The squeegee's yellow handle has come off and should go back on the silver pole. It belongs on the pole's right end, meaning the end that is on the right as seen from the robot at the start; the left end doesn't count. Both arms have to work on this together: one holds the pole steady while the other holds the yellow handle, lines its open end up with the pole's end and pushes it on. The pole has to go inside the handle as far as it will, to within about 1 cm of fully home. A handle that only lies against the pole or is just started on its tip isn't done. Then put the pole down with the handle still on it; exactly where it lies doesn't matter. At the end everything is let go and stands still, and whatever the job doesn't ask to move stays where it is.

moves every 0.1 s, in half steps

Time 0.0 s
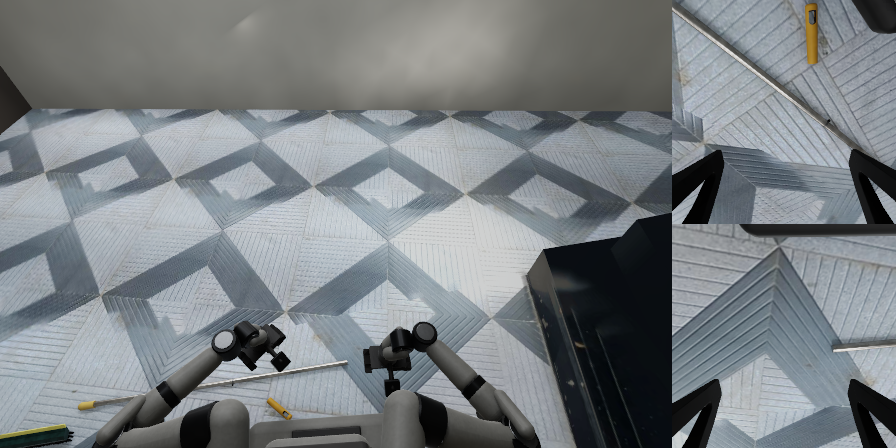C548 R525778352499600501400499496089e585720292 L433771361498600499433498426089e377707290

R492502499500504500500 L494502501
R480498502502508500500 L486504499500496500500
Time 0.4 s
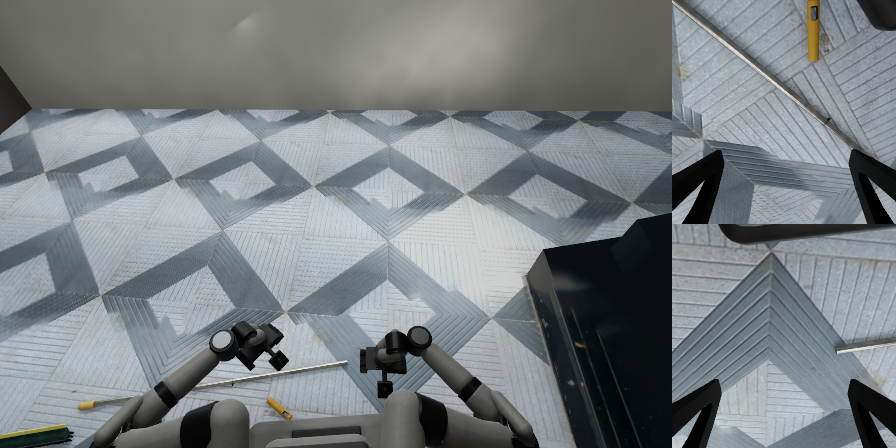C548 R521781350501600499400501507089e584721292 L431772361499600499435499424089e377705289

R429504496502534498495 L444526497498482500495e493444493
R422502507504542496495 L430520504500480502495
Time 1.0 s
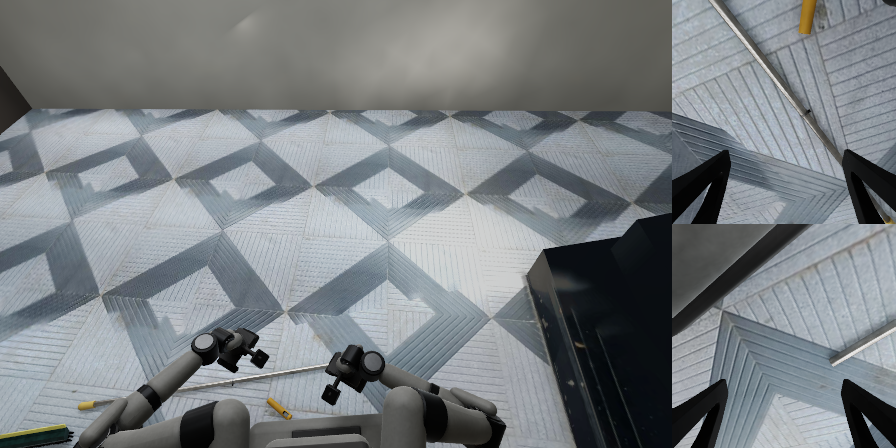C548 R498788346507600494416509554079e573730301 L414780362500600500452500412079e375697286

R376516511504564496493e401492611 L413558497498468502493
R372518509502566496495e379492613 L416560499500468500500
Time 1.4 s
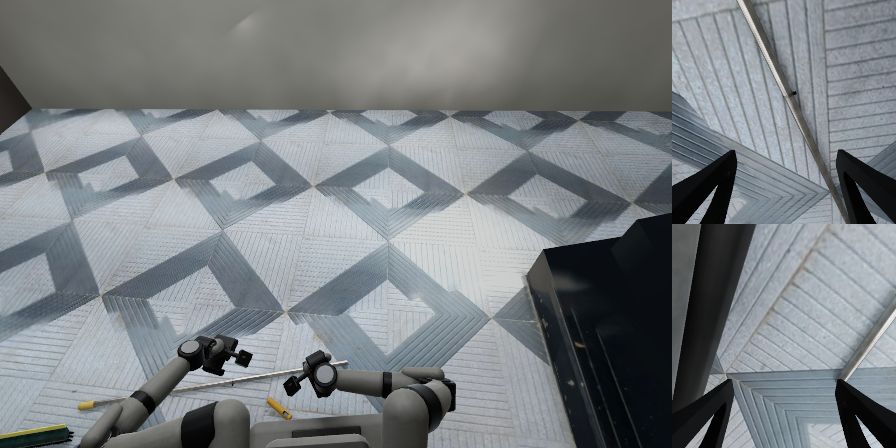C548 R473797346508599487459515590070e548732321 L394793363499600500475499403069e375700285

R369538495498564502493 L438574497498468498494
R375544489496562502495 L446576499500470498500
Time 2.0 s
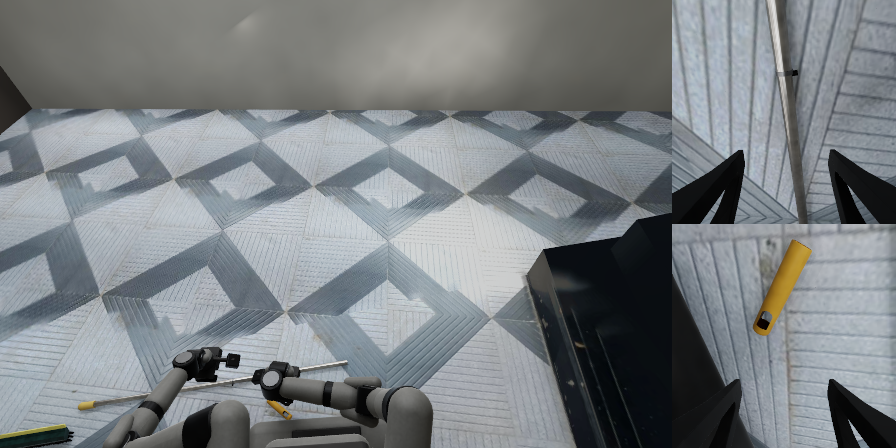C548 R445814343499598481519519596059e510744317 L380814363501600500503500400059e378716286

R435544490497540506500 L480554500502482500500
R449542488496534504500 L482548498500486500500
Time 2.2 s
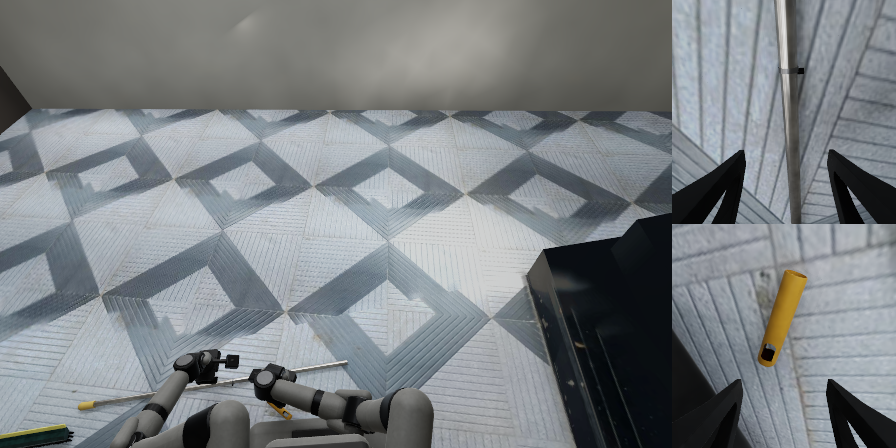C548 R440820342495598480532521592058e503748311 L378819363501600500509500400058e380720286

R463526493496524504500 L488534499500490502500
R472512498498514504500 L490522499500494502500
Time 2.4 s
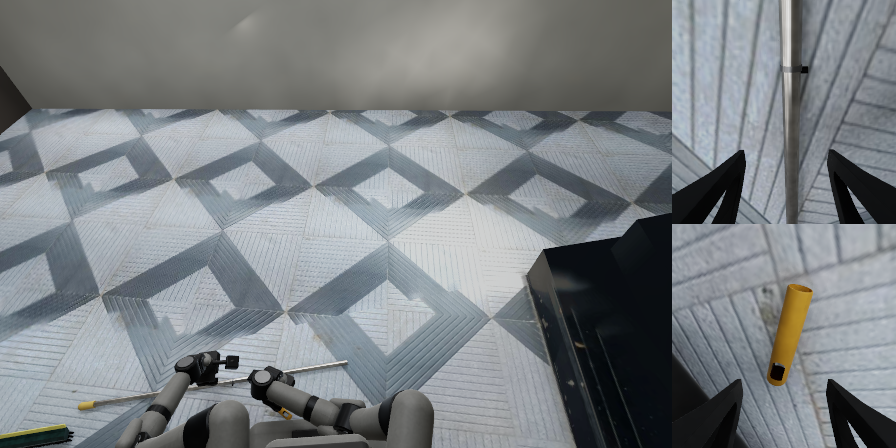C548 R438823340493597478539523589058e499749308 L378822363501600500512500401058e381722287

R482500506502506502500 L494510501
R489494509 L492504499
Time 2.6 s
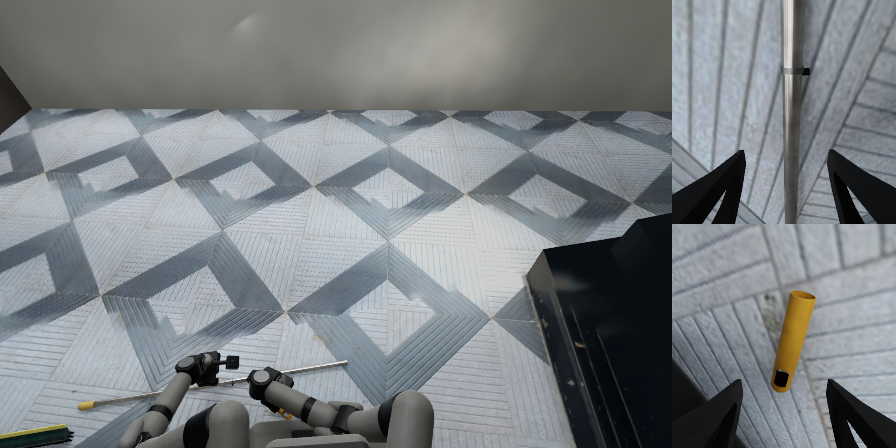C548 R437823340492597478540523588058e497750307 L378823363501600500513499401058e382723287

R495494510 L494500501
R497494512 L494500501
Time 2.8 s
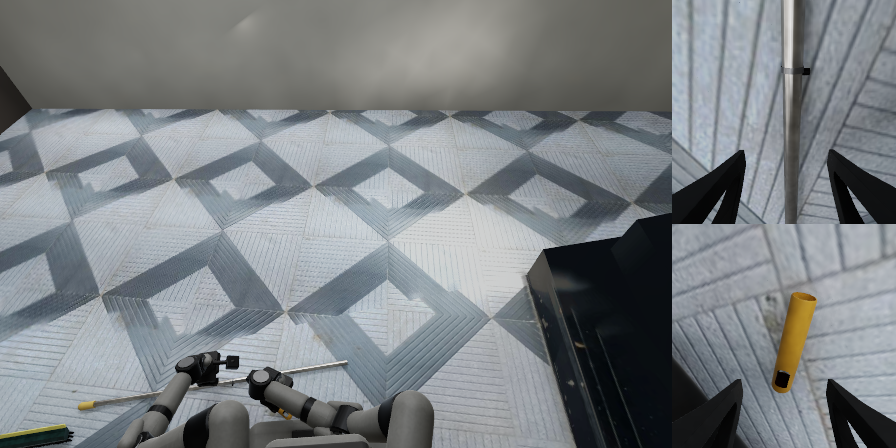C548 R436823340492597478540523588058e497750307 L378823363501600500513500401058e382723287

R497494510 L494500501
R497494510 L494500499
R497494510 L494500499
R497494510 L494500499
R497494510 L496502498
R497494510 L494500499
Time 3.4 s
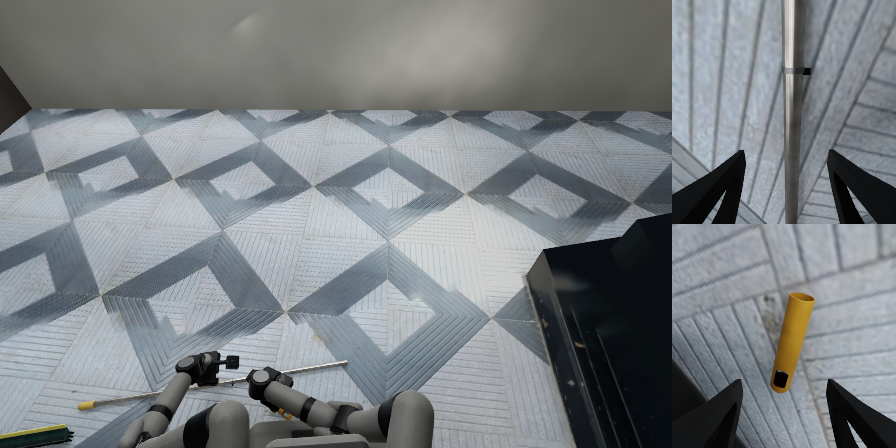C548 R436823340492597479541523589058e497749307 L378823363501600500513500401058e382723287

R497496508 L494500499
R498498504 L494500499
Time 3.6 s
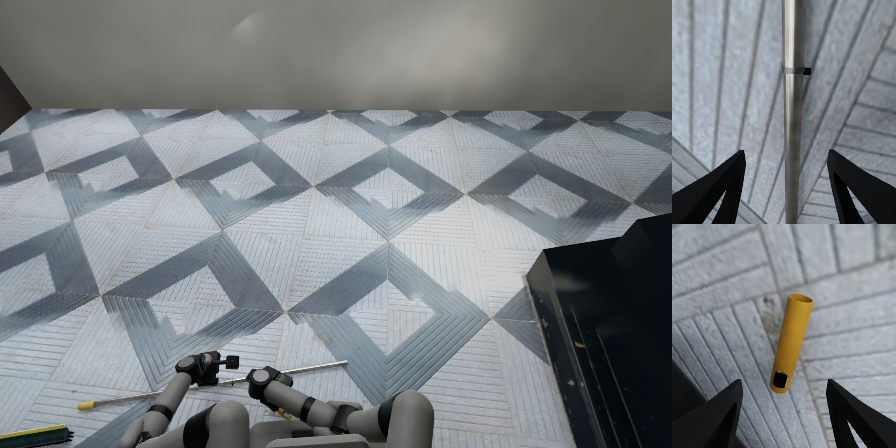C548 R436823341492597479541523589058e497749307 L378823363501600500513500401058e382723287

R498498504 L496502498
R498498504 L496502498
L496500498
R498498504
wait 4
R500510500500500502492 L494502499
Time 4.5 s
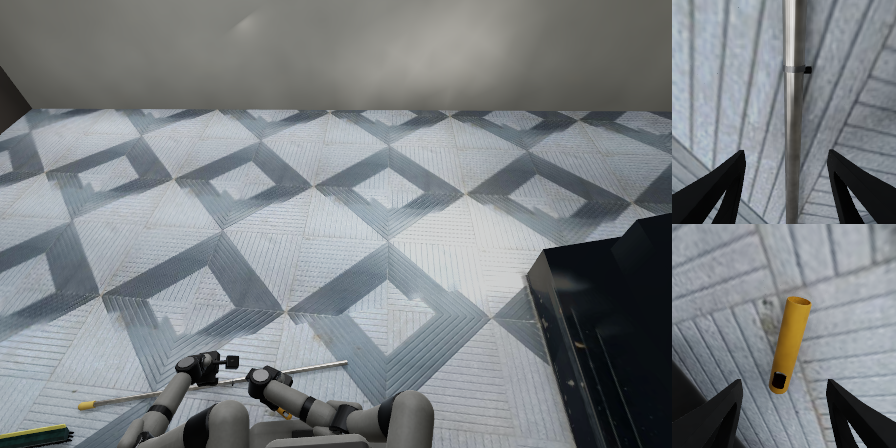C548 R436823342492598480540522589057e497749307 L377823363500600500513500401058e382723287

R498520498500500502492 L488502497
R495534492498500500493 L480500496
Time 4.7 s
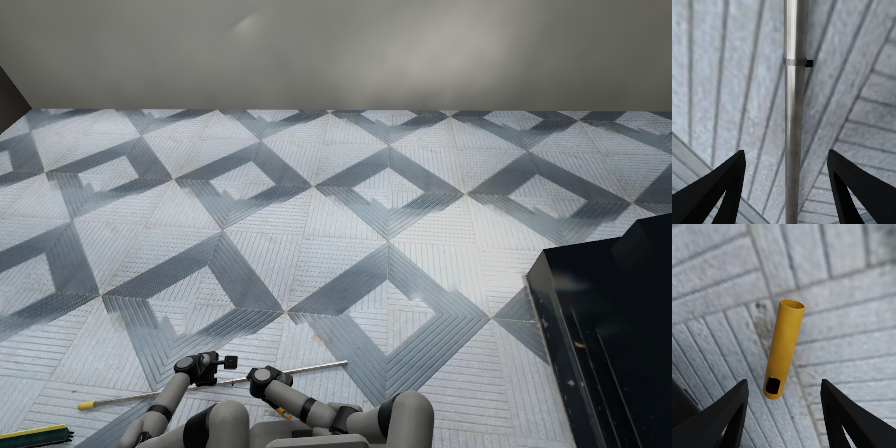C548 R436825342491598480540522589050e496750305 L376823363500600500514500401058e382723287

R491540489 L478500496
R491538489 L477502494
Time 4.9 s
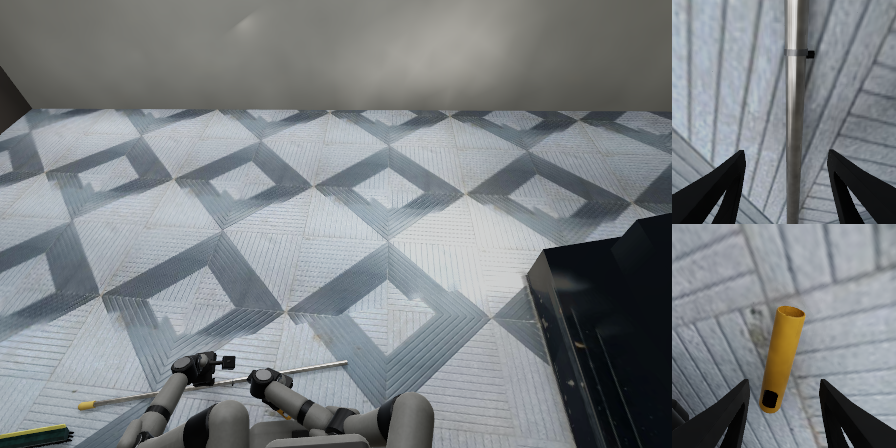C548 R435829342492598480540522589048e494750304 L373823363500600500513500401058e382723287

R489534487 L481502494
R491528489 L492500497
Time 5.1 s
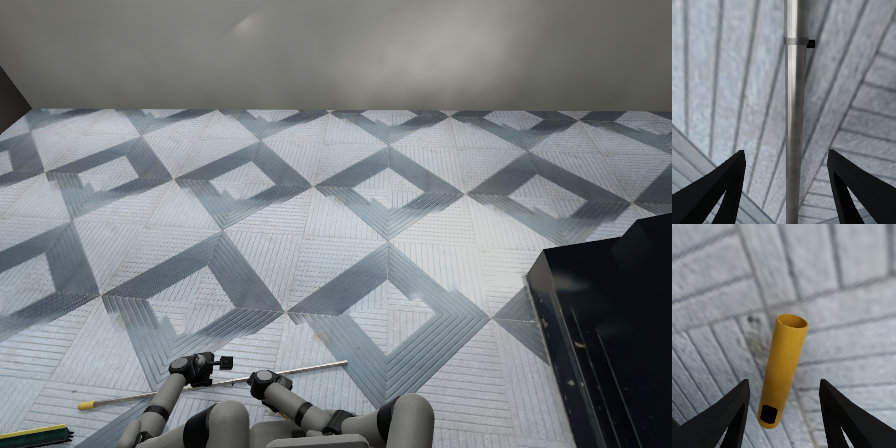C548 R435832341492598480540522589048e492750303 L372823363500600500513500401058e381723287

R493522489
R495514492
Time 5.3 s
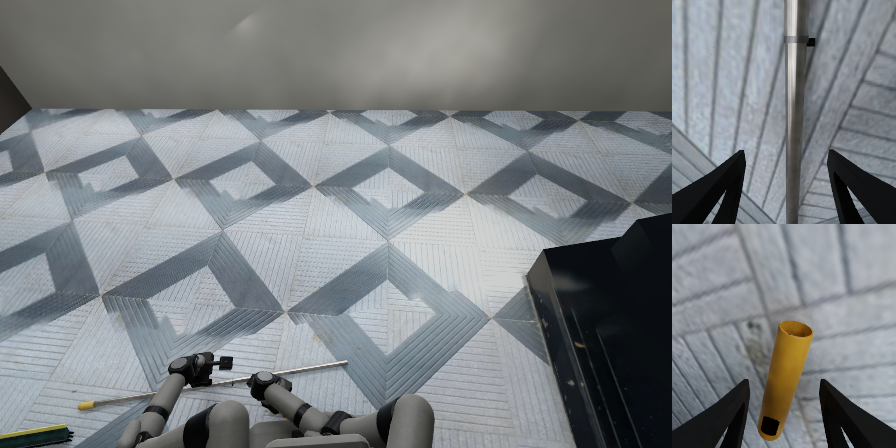C548 R434834341491598480540522589048e491750302 L372823363500600500513500401058e381723287

R497510494
R497508494500502500481
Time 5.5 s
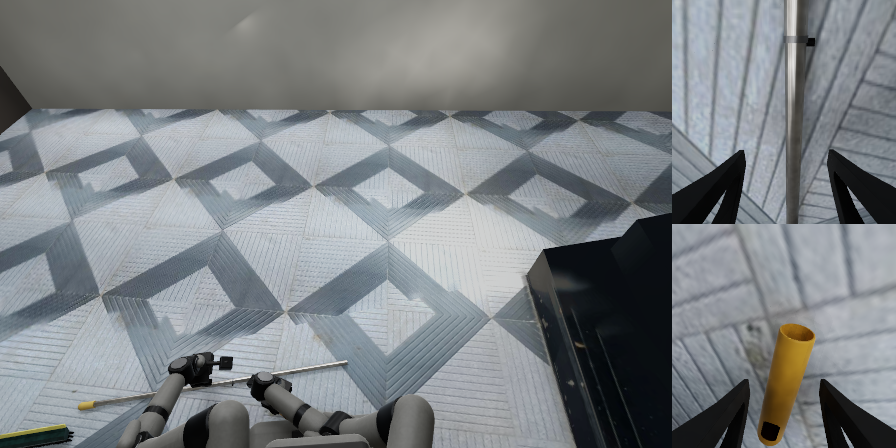C548 R434835340491598480540522589044e490750302 L372823362500600500513500401058e381723287

R500506496500502500481
R499504494498500500461
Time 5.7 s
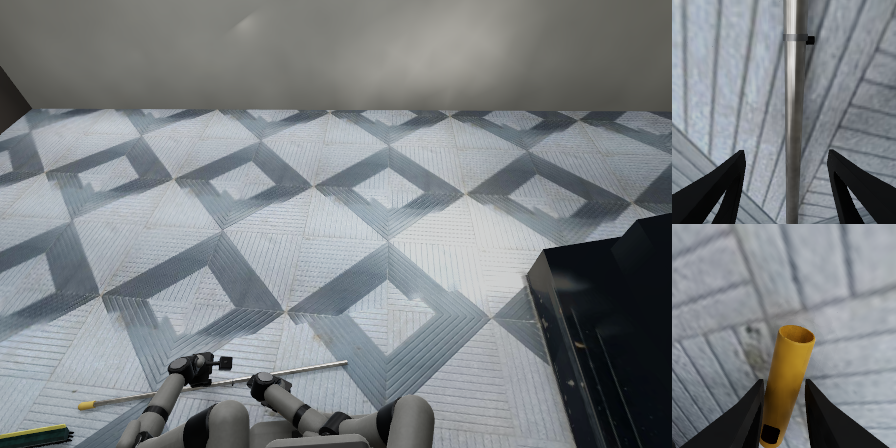C548 R434835340491598480541522589026e490750302 L372823362500600500513500401058e381723287

R500502496498500500472
R500502496498500500477
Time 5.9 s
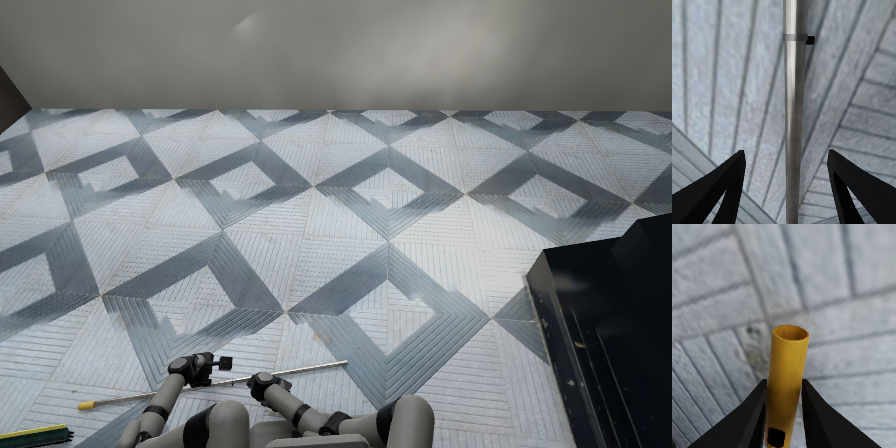C548 R434835340491598480541522589024e490750302 L372823362500600500513500401058e381723287

R500502496498500500477
R500502496500500500477
R502502496
R502502496
R502502496
R500502496
R500502496
R500502496
R502502496
R502502496
R500502496
R500502496
R500502496
R500496498
R502492498
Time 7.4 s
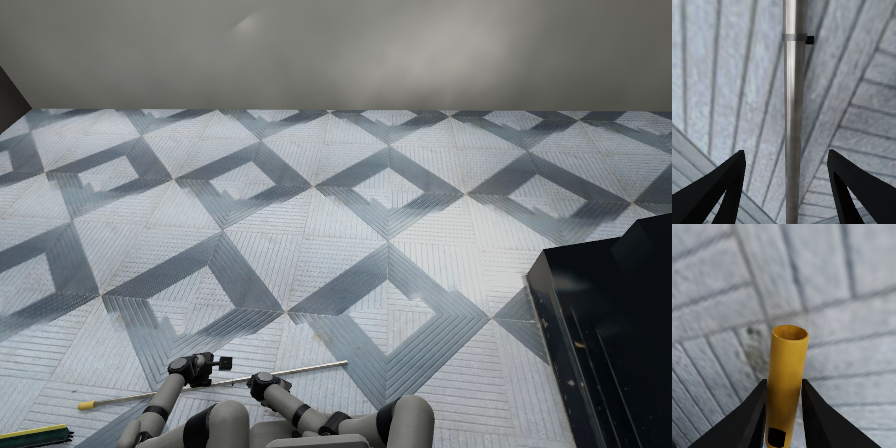C548 R434835340491598480541522589023e490750302 L372823362500600500513500401058e381723287

R508480503498498500490 L512504501
R517472507 L526508502
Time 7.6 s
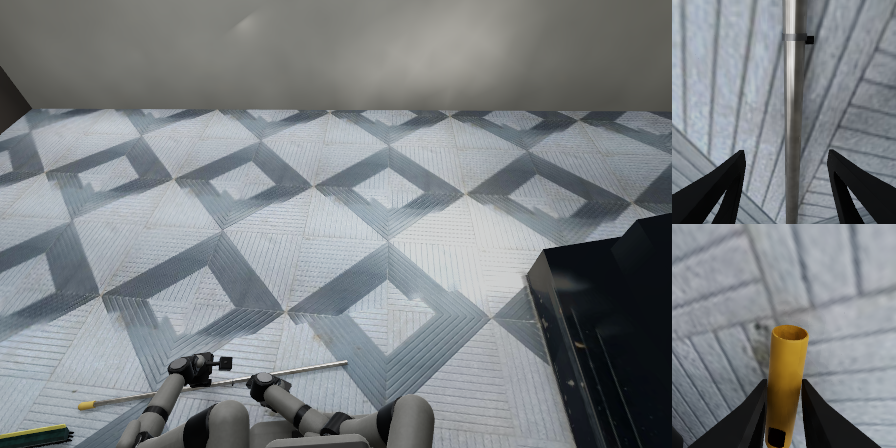C548 R434833340491597479540523589023e492751302 L372823362500600500514500401058e381723287

R534464521500494498490 L555512505500498500494
R544462526500492500490 L583516509500500498494
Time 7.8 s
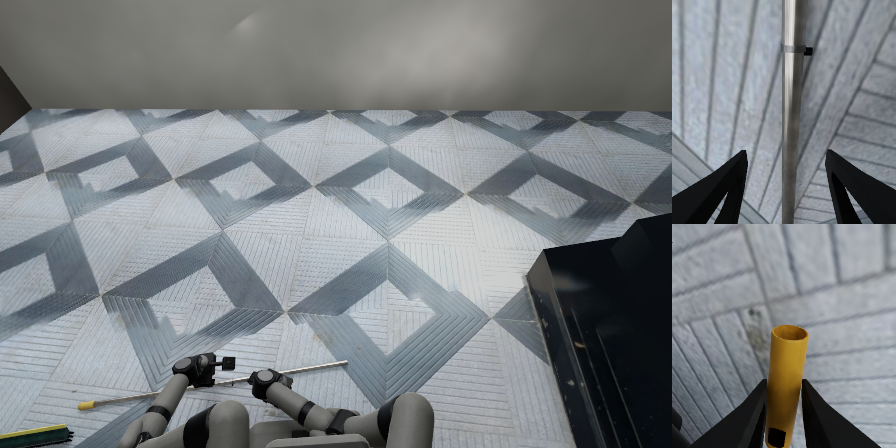C548 R437829342491597479537523590023e496751305 L376824362499600500515500401053e382724287

R567470532500488498490 L610524515
R581476535500484498490 L614526514
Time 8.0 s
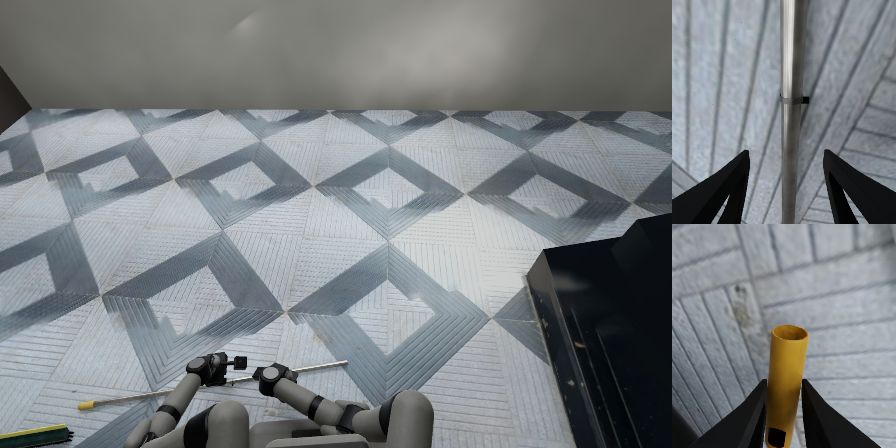C548 R443826346492597479533523592023e503751308 L386827363499600500515500401052e384727288

R594482538502482498490 L618530514
R600486542504480500490 L616530518
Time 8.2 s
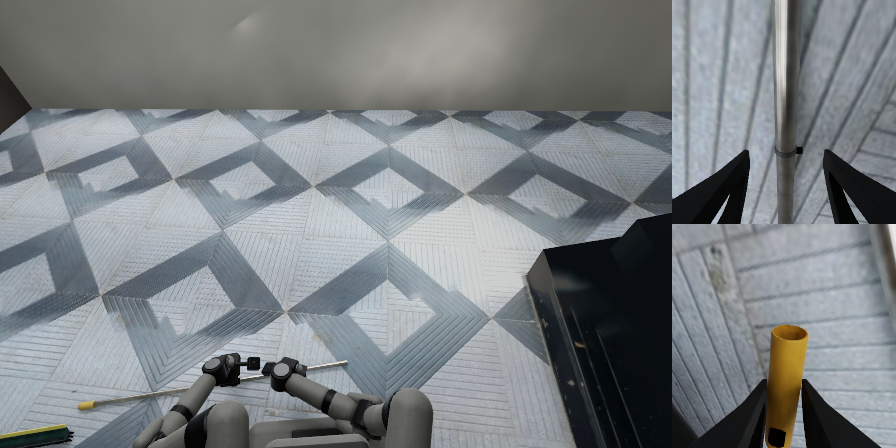C548 R451824351493598480527521594023e512751311 L396831364500600499515499401052e387731289

R602492539506478501490 L606528517
R601496535506478503490 L598526518
